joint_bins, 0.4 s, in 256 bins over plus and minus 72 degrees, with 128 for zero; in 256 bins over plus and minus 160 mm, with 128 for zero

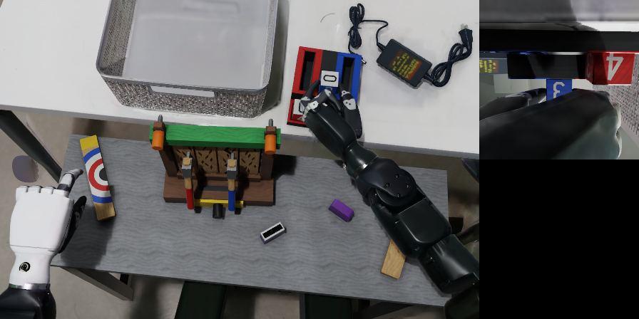R joints -43 -20 45 31 -140 9 -14, 615 -69 60, 96 -6 -26, 6 100 -1, 29, tips -29 85 167, -31 137 177, -32 98 117, -51 101 113, -69 103 108. L joints 8 33 -7 -21 57 13 8, 390 323 76, 74 -12 -66, 67 3 74, 40, tips -12 92 170, -14 149 179, 0 104 118, 20 108 119, 38 109 119. Camera 150 50 875, 36 3 -93, 8 -100 0

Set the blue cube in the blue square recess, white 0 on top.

127 125 126 118 130 120 132 0 128 128 128 128 128 128 128 128 128 128 128 128 128 128 128 128 128 128 128 128 128 128 122 128 128 128 128 128 128 128 128 128 128 128 128 128 128 128
